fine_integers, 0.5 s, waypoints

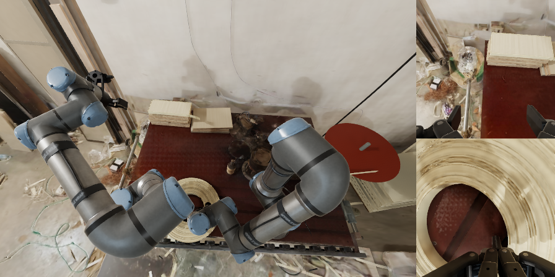R -9 51 23, 23 15 -96, -81 -52 -28, 0. L 376 428 409, 46 -2 -89, 2 -100 3, 88. Camera -189 -34 1031, 56 4 -83, 7 -100 0
-852,5113,2300,-25356,13847,-1896,0,37585,42790,40897,30248,446,7380,8759

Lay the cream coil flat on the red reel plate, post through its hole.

-4464,3505,2236,-25015,14450,-2008,39,37586,42790,40900,30248,446,7381,8760
